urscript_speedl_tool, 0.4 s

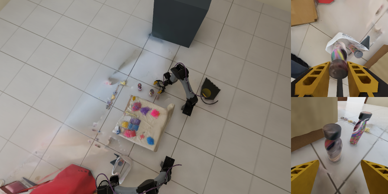R 127 1415 470, -84 42 -34, -40 -5 92, 92. L -237 1236 -369, -12 99 -1, -15 0 99, 32. Camera 1285, 1 97 25, 100 -1 0

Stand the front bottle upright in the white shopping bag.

speedl(in_tool([-0.007, -0.001, 0.021, -0.01, 0.05, 0.01]), a=5) # right
rq_move(0) # right
speedl(in_tool([-0.008, 0.001, 0.026, 0.00, -0.06, 0.00]), a=5) # left
rq_move(255) # left
